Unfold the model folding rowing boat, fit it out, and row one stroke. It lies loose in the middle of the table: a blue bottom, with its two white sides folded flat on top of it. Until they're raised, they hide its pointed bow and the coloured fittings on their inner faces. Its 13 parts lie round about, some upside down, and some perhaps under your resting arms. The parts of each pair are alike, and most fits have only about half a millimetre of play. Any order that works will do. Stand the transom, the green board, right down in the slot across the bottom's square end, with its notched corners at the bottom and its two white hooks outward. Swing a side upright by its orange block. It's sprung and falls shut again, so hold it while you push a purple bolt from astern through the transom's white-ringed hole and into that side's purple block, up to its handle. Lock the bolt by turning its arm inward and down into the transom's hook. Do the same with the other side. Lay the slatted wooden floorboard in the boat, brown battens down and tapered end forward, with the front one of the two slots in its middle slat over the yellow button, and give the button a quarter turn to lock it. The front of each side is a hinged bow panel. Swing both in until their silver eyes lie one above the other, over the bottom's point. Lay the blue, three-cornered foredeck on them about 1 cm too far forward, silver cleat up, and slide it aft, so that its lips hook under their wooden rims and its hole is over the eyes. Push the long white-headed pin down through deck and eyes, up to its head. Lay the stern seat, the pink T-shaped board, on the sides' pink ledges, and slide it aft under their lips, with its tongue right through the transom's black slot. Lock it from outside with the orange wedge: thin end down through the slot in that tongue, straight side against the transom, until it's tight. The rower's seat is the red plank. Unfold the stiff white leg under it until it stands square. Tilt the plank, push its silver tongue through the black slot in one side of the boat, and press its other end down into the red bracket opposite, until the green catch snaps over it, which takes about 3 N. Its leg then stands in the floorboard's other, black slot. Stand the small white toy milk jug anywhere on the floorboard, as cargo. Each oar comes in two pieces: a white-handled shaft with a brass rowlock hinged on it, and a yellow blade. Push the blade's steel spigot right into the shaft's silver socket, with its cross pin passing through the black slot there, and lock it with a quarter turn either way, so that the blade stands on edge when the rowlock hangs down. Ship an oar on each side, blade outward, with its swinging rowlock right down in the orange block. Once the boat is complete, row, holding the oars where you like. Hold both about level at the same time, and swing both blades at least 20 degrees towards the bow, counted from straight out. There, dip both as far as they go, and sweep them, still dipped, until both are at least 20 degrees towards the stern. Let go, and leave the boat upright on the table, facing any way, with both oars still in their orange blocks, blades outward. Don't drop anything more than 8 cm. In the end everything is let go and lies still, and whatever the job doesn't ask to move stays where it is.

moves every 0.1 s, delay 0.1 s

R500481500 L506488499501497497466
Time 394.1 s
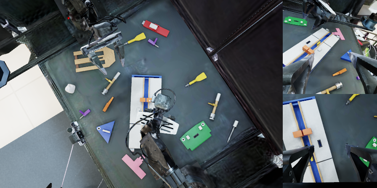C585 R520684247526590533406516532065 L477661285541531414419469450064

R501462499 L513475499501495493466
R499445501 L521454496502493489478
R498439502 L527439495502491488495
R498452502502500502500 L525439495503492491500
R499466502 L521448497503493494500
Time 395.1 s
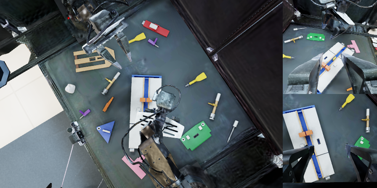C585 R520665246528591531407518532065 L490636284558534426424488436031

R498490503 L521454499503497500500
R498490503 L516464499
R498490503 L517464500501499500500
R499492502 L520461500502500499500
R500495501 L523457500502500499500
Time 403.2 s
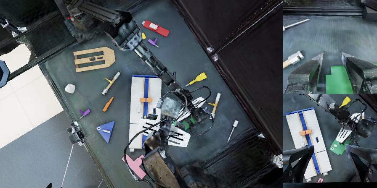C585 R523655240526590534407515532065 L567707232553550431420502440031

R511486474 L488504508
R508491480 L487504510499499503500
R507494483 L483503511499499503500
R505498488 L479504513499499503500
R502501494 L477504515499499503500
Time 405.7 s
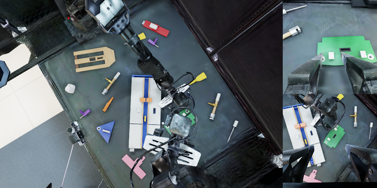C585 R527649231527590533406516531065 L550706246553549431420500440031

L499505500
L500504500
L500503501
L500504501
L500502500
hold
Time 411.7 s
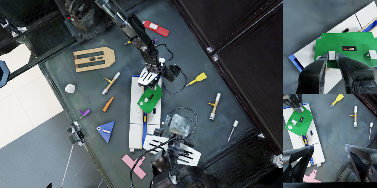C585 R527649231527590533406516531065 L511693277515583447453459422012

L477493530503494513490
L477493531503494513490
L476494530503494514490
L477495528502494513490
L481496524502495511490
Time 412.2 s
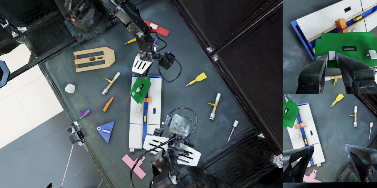C585 R527649231527590533406516531065 L501689286503587450466454418012

L485498521502495509490
L490500516501496507490
L496502511501479514490
L499504507501462523490
L501505505501452528490
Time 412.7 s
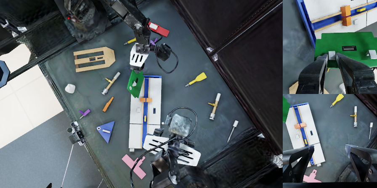C585 R527649231527590533406516531065 L495687291497587451504451413012

L502505505501450529490
L501505505501450529490
L501506505502450528490
L502505505502450528490
L502505505501451528490
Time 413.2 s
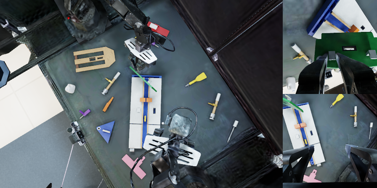C585 R527649231527590533406516531065 L495686290497587450576470442012

L502505505501451528490
L502506506501450529490
L501511506501468519490
L501515505501485508490
L501516505501495503490
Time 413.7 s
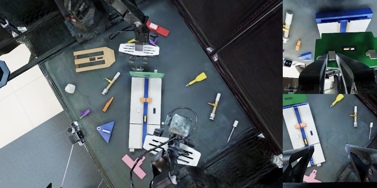C585 R527649231527590533406516531065 L495686289497586449600499493012

L501517505501497502490
L499518505501498503490
L500518505502498502490
L500518505502497502490
L500516505502498502490
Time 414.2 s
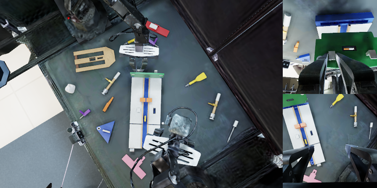C585 R527649231527590533406516531065 L495690289498586449600499494012

L499513505501498503490
L498512505501499503490
L499511505501498502490
L499511505502498502490
L499510505502498502490
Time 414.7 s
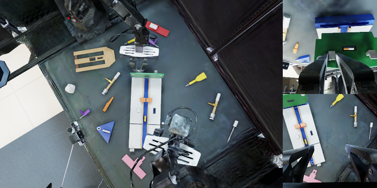C585 R527649231527590533406516531065 L495690289498586449600499494012

L499509505502498502490
L499507504
L500505503
L501503502
L501501502
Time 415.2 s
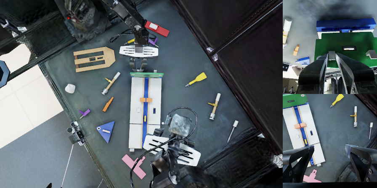C585 R527649231527590533406516531065 L495693290497587450600500495012

hold
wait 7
L501501500499501501490
L501503500499501502490
L501507500
L501507498499501501490
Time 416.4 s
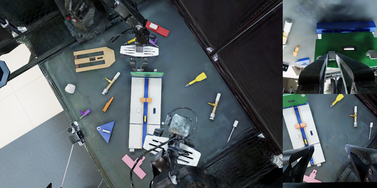C585 R527649231527590533406516531065 L495694290496586450600503496012

L500509499
L500510499
L500508500
L499508500
L499508499
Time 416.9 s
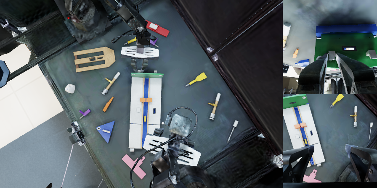C585 R527649231527590533406516531065 L495697290495586449600502495012

L499509499
L499508500
L500508500
L499507500
L499505499
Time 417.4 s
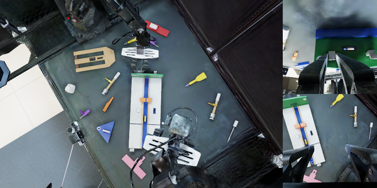C585 R527649231527590533406516531065 L495700290495586449600503495012

L499505499
L499505500
L499505500
L499505500
L499505500
L499504499
L499504499
L499504499
L499505500
L499504499
L499504499
L499504500
L499504500
L500503500
L500501500
L499501499500501501524
L500501499500501501524
L499502499500501500519
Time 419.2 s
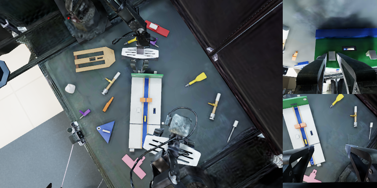C585 R527649231527590533406516531065 L495700290495586449600503495031

hold
hold
hold
hold
L500491505
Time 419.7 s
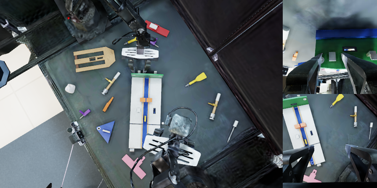C585 R527649231527590533406516531065 L495700290495586449600503495034

L501482510
L503472515498500498500
L505468517496501496500
L506466518493502493500
L506465518491503491500
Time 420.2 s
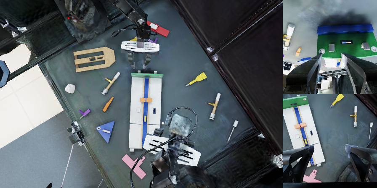C585 R527649231527590533406516531065 L496690296497584446600499492034

L504472515492503492500
L502479512493502494500
L499489507497517485500
L499495503499532475500
L499499501501541468500
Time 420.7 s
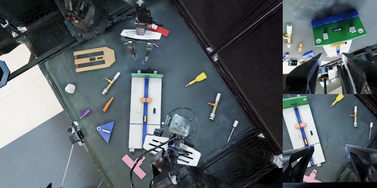C585 R527649231527590533406516531065 L497683301501579439589472465034

L500499500501542467500
L501498500502542466500
L501498500502542467500
L501498499502543466500
L502496498501544465500
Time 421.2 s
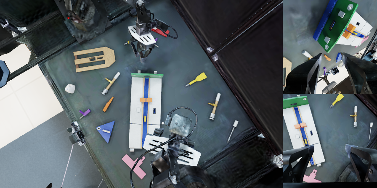C585 R527649231527590533406516531065 L497685303501580440524442422034

L502496496501545465500
L503495496501544465500
L504500503503528474500
L506505510504512482500
L508513521506502484500
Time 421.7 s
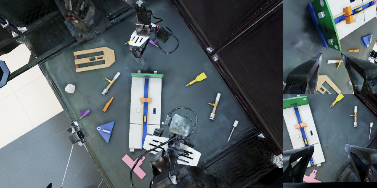C585 R527649231527590533406516531065 L499686305505581442465447423034

L508520529508500483500
L507515523506499487500
L507516524506498487500
L508519528507498484500
L506516523506498488500
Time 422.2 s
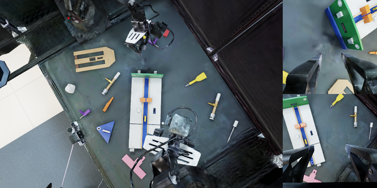C585 R527649231527590533406516531065 L503694316524583451454465418034

L507516525506497488500
L507519527507499486500
L508520529507498485500
L507519528507497487500
L505516522505496490500
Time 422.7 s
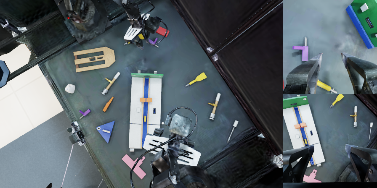C585 R527649231527590533406516531065 L506701326541581458448482416034

L503515519504497492500
L502513516503497494500
L501512515502496495500
L500511513502496496500
L500510511501496497500
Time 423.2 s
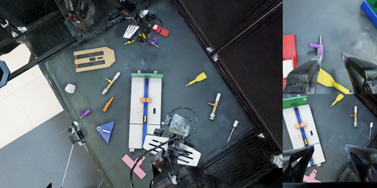C585 R527649231527590533406516531065 L508705332552577463447495415034

L499508508500497499500
L499508507500497499500
L499508507501498499500
L498508507501498499500
L499507507500498499500
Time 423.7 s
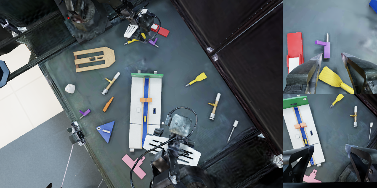C585 R527649231527590533406516531065 L509707335556575466448499414034

L498506505500499499500
L498505503
L497504501
L498503500
L497503500
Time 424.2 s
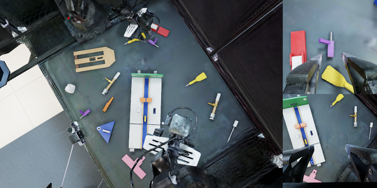C585 R527649231527590533406516531065 L509708337558575467449501414034

L497502500
L497502500
L498502500
L499502500
L499501500
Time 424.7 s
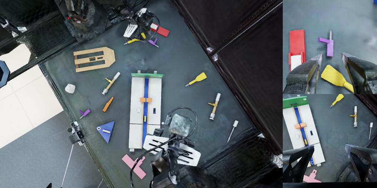C585 R527649231527590533406516531065 L509708337557575466449500414034

hold
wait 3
L502506499500501500500
L505511498500502500500
L506513498499502500500
L508510498
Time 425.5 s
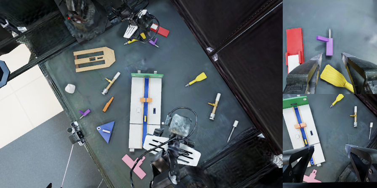C585 R527649231527590533406516531065 L509712336555576465447500415034

L509506498499501499500
L509503498
L510502498
L509502498
L509503497
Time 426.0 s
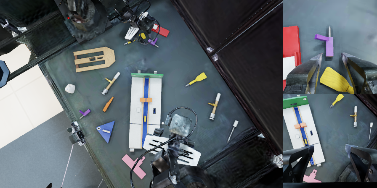C585 R527649231527590533406516531065 L510716336555576465446500416034

L508503497
L507501498
L505499498
L504499498
L504499499
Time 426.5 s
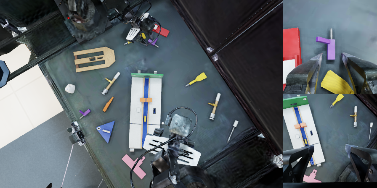C585 R527649231527590533406516531065 L511716336556575464447500415034

L503500499
L502500498
L502499499
hold
hold
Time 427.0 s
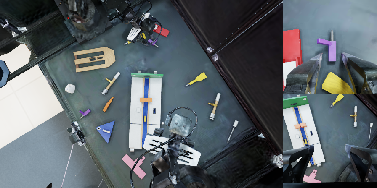C585 R527649231527590533406516531065 L512716336556575464446500416034

hold
R498504502501496502473 L500500499500500500466
R496506505503492503473 L500500499500500500466
R495508509505487506484 L499500499499500500479
R495510511507484507500 L499500499500501500488
